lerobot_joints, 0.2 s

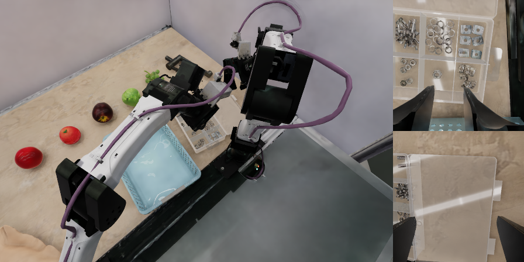R joints -58 75 51 -56 -35 -39, 181 -444 105, 56 18 -81, -17 -93 -32, 88. L joints -72 140 137 -55 14 23, 148 -249 116, -8 -57 -82, -99 15 0, 30. Camera -105 -5 689, 36 -32 -88, -66 -75 0
{"right_j1.pos": -57.7, "right_j2.pos": 74.9, "right_j3.pos": 51.1, "right_j4.pos": -55.8, "right_j5.pos": -35.5, "right_j6.pos": -39.3, "right_grip.pos": 99, "left_j1.pos": -72.4, "left_j2.pos": 140.0, "left_j3.pos": 137.4, "left_j4.pos": -55.0, "left_j5.pos": 14.2, "left_j6.pos": 22.5, "left_grip.pos": 34}

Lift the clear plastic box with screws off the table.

{"right_j1.pos": -59.6, "right_j2.pos": 74.4, "right_j3.pos": 48.6, "right_j4.pos": -52.8, "right_j5.pos": -38.7, "right_j6.pos": -36.9, "right_grip.pos": 100, "left_j1.pos": -72.5, "left_j2.pos": 142.0, "left_j3.pos": 138.9, "left_j4.pos": -55.7, "left_j5.pos": 16.2, "left_j6.pos": 24.8, "left_grip.pos": 33}
